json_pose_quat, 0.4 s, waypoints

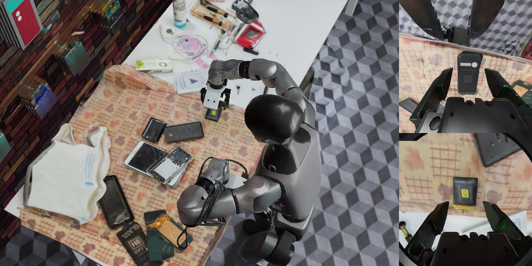R 319 -220 29, -3 14 -99, 98 20 0, 65. L 134 80 51, -14 -1 -99, -15 99 1, 62. Camera -142 765 1684, 24 -45 -86, -88 -47 0
{"right": {"position": [0.319, -0.220, 0.029], "rotation": [0.055, -0.632, -0.771, -0.047], "gripper": 0.065}, "left": {"position": [0.134, 0.080, 0.051], "rotation": [0.070, 0.075, -0.995, 0.002], "gripper": 0.062}}

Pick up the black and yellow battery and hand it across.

{"right": {"position": [0.317, -0.224, 0.010], "rotation": [0.056, -0.635, -0.769, -0.044]}, "left": {"position": [0.134, 0.079, 0.051]}}
